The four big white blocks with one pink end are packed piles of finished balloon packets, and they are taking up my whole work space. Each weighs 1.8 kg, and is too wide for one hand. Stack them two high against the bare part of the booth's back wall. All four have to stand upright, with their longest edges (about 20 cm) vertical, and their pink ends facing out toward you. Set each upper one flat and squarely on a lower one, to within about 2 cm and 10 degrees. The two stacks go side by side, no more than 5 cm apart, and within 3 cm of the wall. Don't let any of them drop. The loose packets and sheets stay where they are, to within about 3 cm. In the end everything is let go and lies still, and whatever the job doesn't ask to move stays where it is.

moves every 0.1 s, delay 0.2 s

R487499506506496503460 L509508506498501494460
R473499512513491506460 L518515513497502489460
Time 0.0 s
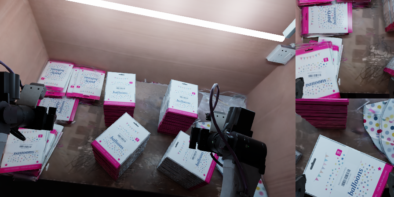C556 R576649312508590544599497488090 L434650322503589546600499496090

R454499511519485510460 L529527519494502482460
R440495510524480512460 L537533522492502478460
R434494505526477514460 L543536520490503475460
R432495503526476516478 L545536518489502474479
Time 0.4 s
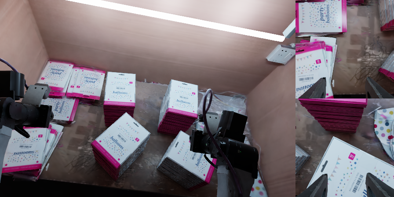C556 R566652313497584553600503500022 L439658325513591540599488495022

R434499498524475517500 L546535513487501474500
R435500494523475517500 L547535510486501474500
R442501490520476516500 L543530505487500476500
R448500488518478515500 L539526502487500478500
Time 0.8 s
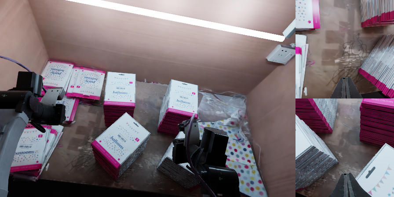C556 R545656310470570565595515527000 L451672330534590527594466497000

R461503489512483512500 L532520499489500482500
R470506490508486509500 L526516498490500486500
R482501495505491506500 L518509497493500490500
R489497498504495504500 L512503497496500493500
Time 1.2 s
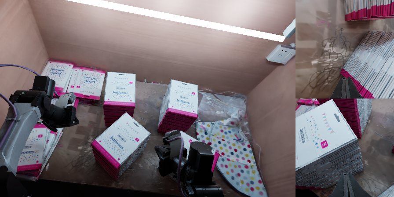C556 R533660305451558565586521546000 L459680331547586517588452502000

R493494500504497503500 L509499497497500495500
R494495500503497503500 L508499496497500495500
R495496499502498502500 L507499496497500496500
R496496499502498502500 L507499496497500496500
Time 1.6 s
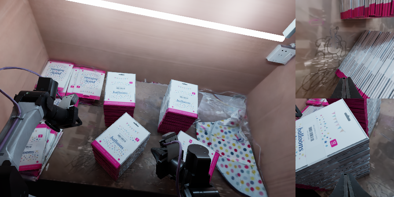C556 R531661305448556565585522549000 L460681331550585516586449503000

R497497499 L506500496497500497500
R498499499 L504500496498500498500
L502501497
L500501498
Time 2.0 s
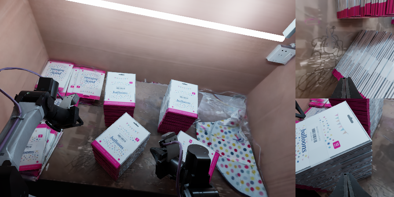C556 R530660305446554565583523550000 L462681331552584516585447503000

hold
hold
hold
hold
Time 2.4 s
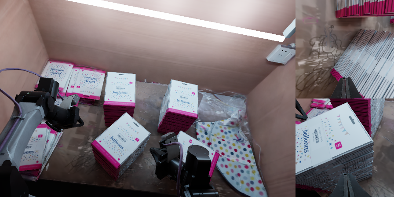C556 R530659305446553565583523551000 L462681330553584515584446504000

R491508497501496503500 L508506498496500495500
R482515494503491506500 L517512497492500491500
R476529490502489507500 L524518495489500487500
R476534491502490507500 L527520494488500486500
R481537495502493506500 L526517492488499486500
R487538500501497504500 L525515491488499487500
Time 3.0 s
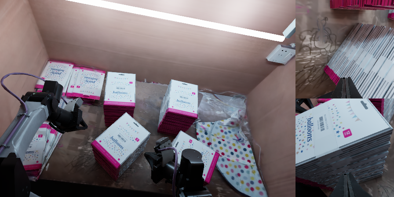C556 R524670301437552558577528558000 L468687328561579505579439510000

R494530506502501503500 L523510491490500488500
R497521510504504503500 L521506492491500489500
R501520511503506501500 L518505491492500491500
R503523509501506500500 L515507490492501493500
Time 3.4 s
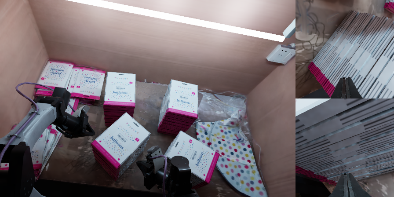C556 R520685299433551554573533559000 L475692324569572495571433519000

R499518512500503499500 L515508488494503495500
R494512516501501499500 L516508488497504497500
R490503519503498500500 L515506488499505497500
R490498518505498500500 L514504489500505498500
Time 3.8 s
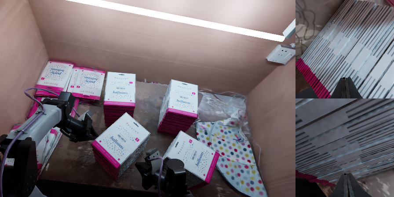C556 R519693300434553554574535557000 L480694320572568488569431522000

R484479514511493505500 L513496479493504496500
R476462508516488509500 L514491468485503494500
R474456504517485511500 L510488461482502494500
R472455500516483512500 L508486453480502494500
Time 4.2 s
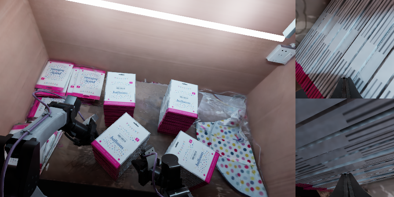C556 R515694303431551551571535561000 L483696317573567484569430520000

R469456498515482513500 L503486451482501494500
R467457495513480514500 L497486448483501495500
R465457493512479514500 L494487448485500495500
R464458492512478515500 L494487449487501494500
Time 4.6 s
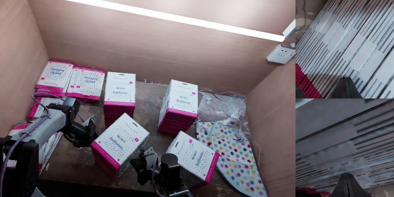C556 R514693303428550549568536563000 L481696314574566486568430522000

R463458491512478514500 L493487450488500494500
R463458491512478513500 L494487451488499494500
R463458490513478513500 L495487453488498494500
R463458490514478512500 L495487454488498494500
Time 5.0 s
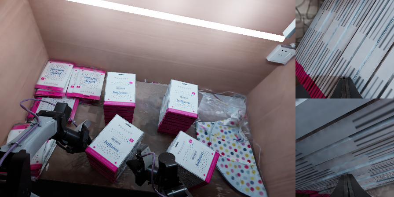C556 R510693301424548543563539567000 L476696309574567491567429522000

R463458490514478512500 L497487456488498494500
R464458490514479512500 L498487457487497493500
R466458491514480512500 L500487458486498494500
R467458491513481512500 L502487459486499495500
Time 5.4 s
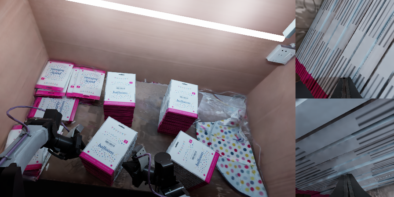C556 R505694299420547538557540572000 L471696305573568497566429524000

R476466495510485509500 L503490471490501497500
R483475498507490506500 L503492481494501498500
R495487498502496502500 L496494497500499500500
R506498497498501498500 L488495511506497503500
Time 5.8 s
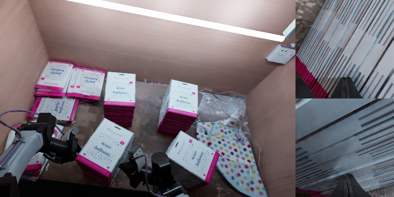C556 R503693298419546535555540574000 L469696303572569499567430525000

R512495493498503498500 L483492515506494503500
R517492491499505499500 L479489517506492503500
R514495493499504499500 L483489515506494503500
R509503494497502498500 L489490510505498503500
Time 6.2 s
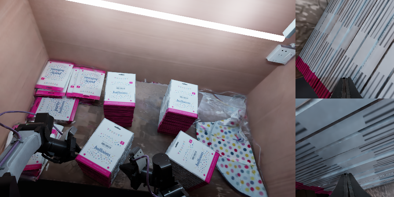C556 R505690297419545538556539573000 L466695305572569503566430528000

R504510495494501497500 L494492505504500503500
R503511496495501497500 L495493503504500503500
R503508498496501498500 L495494504504500503500
R503507499497501498500 L495494504504500503500
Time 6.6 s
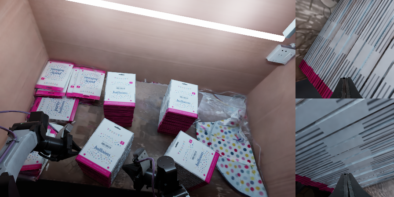C556 R507689296420545539557539572000 L465694306572569506565430529000

R503505499 L495495503503500503500
R502503500 L497497502
R502501501 L498499500
hold
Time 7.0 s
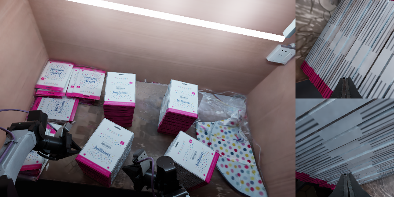C556 R507691295420547538558540571000 L463693307570571508567431527000

R501499502
R500498501
R500499501
hold
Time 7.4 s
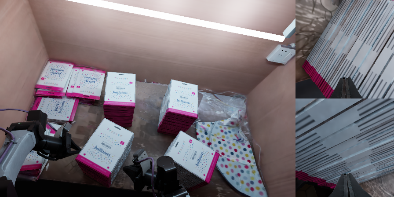C556 R508691295421548538558540571000 L463693307570571508567431527000

R501487501504500506500 L496495513501497498500
R503474501508500513500 L491490525502493497500
R503454503516498518500 L491486528501491494500
R501437504523495520500 L495486524498491491500
R498427503528493518500 L502488517496493488500
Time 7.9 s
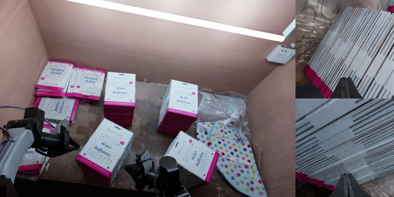C556 R510687297419540543558540571000 L460690313569571514566430528000

R497424500530492516500 L506488513494494486500
R496425495529491514529 L509487510491494484529
R497426493528490513529 L510486508490494482529
R498444491519489512540 L512484507487494479540
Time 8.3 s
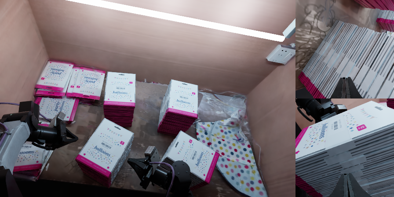C556 R511668298413514547549528582009 L459687318573566517559426533010

R498463490510487512540 L514483506485494476540
R497499492491488510540 L515488501483496478540
R496528495476489508532 L515493497483497480531
R496545496468491506518 L515499492483499484517
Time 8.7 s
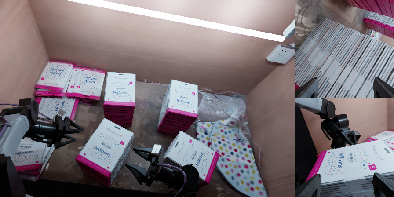C556 R511657298409499541539523589071 L462683320583555514545421543073

R497547497467494505507 L514502490484500486506
R499539499471497504500 L514502489486500488500
R500532501474499504500 L513501489487501489500
R501526501478500503500 L513502488488501491500
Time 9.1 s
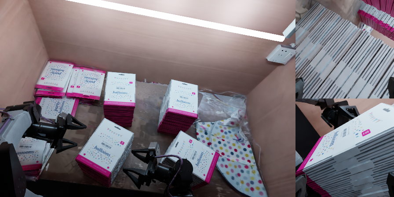C556 R510675298406511534533556576088 L464684319588547508536424554089

R502526500480501503500 L513506487487501491500
R501516498487500502500 L511505489489500493500
R500508497493500502500 L509504491491500493500
R499499497 L508503492492500494500
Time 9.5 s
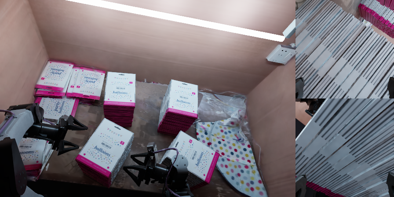C556 R511685299407517532534573560088 L465684317590544504534426558089

R499498497 L508502493493500494500
R499498497 L507502494493500495500
R499498497 L507502494493500495500
R499498498 L506502494494499496500
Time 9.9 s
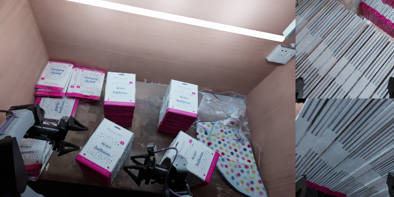C556 R511685299407517532534574558088 L466684317590543503533426559089

R499498498 L504501496496499497500
R500498498 L502499498
R500499499
hold
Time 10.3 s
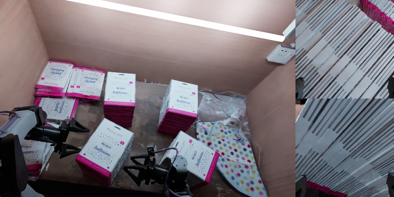C556 R511685299407517532533574558088 L468685315592539502530428562089

hold
hold
R493501504 L507501497
R486501507 L514502494
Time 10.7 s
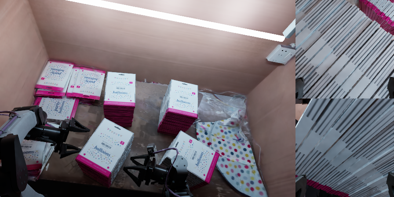C556 R511685299406516531533574559088 L468684315592539502529428563089

R483501510 L518501492
R484497514502502500500 L517498495503500500500
R489489519506504500500 L516494493499500498500
R491483521509505500500 L517493487494501495500
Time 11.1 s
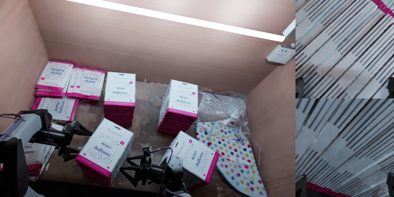C556 R506687298406517528531576558088 L473685311592539499530431565089

R493472522515505502500 L522485480489502491500
R493465522518504503500 L527478474484503487500
R492451522525503505500 L530469473481501482500
R490437523532502507500 L533459471478500478500
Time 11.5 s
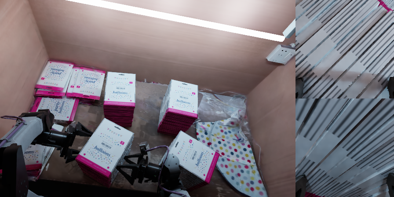C556 R504686300406517529531575558088 L474685311592540499530431566089

R489426522537501508500 L533451473478499475500
R489415521542500509500 L534444475478497471500
R489410519543500509500 L533439476478497471500
R489406518543500509500 L533435477478497471500
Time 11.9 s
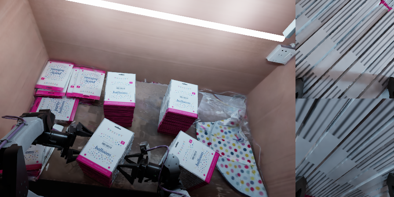C556 R504686300406517529532575558088 L474685311592539499530431566089

R489402517543499509500 L533430477479497471500
R489401516543499509500 L533427477479497472500
R488401515542498508500 L532426476480497472500
R488402512542497508500 L532427474480498473500
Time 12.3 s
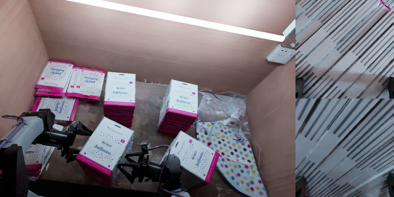C556 R505683301407516532533574558088 L475683312593538500528431566089

R489404511541497508500 L532428474479499472500
R489405509540497508500 L532428473479499472500
R489406508540497507500 L532429473479499472500
R489407508540497507500 L532430473479499472500
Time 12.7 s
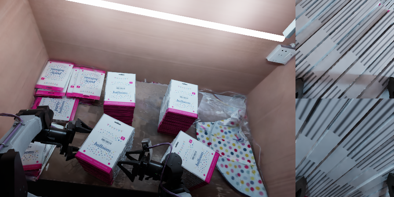C556 R505678302407515533533574559088 L475678312593538501528430566089

R489407508540497507500 L532430473480498473500
R489408507540497507500 L532429473480498473500
R489410507540497507500 L532432473481498473500
R489413507540496507500 L532435473481499473500
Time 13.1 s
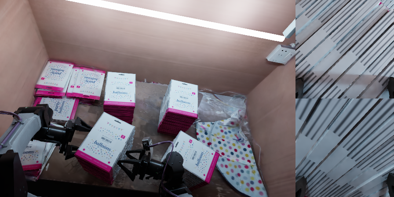C556 R505675302407515533533574558088 L475676312593538501528431567089

R489416507540496507500 L532438473480499473500
R489417506540496507500 L532439473480499473500
R489417506540496507500 L532439472481499473500
R489417506540496507500 L532439472481500473500
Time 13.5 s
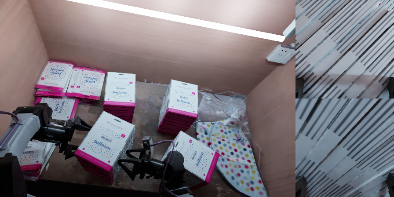C556 R505674302407515533533574558088 L475675312593538501527431567089

R489417506540496507500 L532439472481500473500
R489418506540496507500 L532439473481499473500
R489418506540497507500 L531439473481499473500
R489418506540497507500 L531440473481499473500
R491413506540497508500 L533431474482500472500
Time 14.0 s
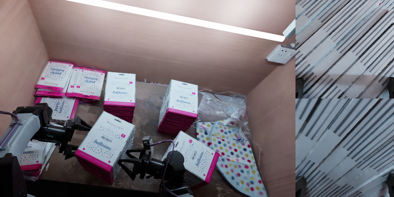C556 R505674302407515533533574558088 L475674312593538501527431567089

R493408505539498508500 L535423475483500471500
R495401504539500510500 L536412475485500470500
R495397503537501512500 L537405474486499469500
R494395500536501515500 L534400473487498469500
R493395498534501516500 L532396473488498468500
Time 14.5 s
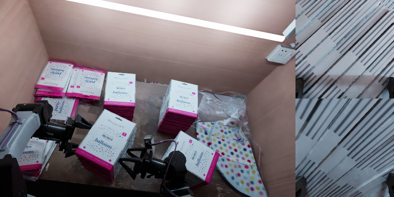C556 R506670303407512536533574559088 L476669313593538501528430566089

R494401496533499515500 L532399473489500466500
R495407494531497513500 L532402472490501465500
R496414493530495511500 L532406471491502463500
R497417491529494509500 L533406469493503462500
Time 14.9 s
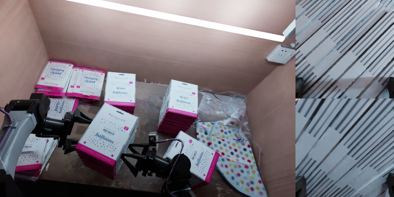C556 R507661304409504541530574560088 L476660314592539504526431567089

R497418491530493508500 L533405469495504461500
R497419491530493508500 L533403469497504460500
R498420491529492507500 L532403467498504461500
R498422490529492507500 L532404466499505462500
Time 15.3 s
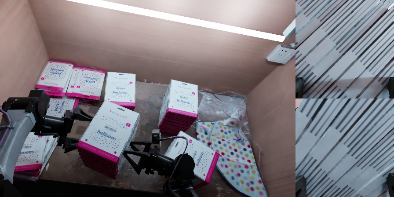C556 R509656305408501539526576560088 L477656313593537504525431569089

R498422490528492506500 L533403464500506463500
R498423491528492506500 L533404464502508463500
R499423492527492506500 L534403463504509463500
R499424492526492506500 L534403461506511463500
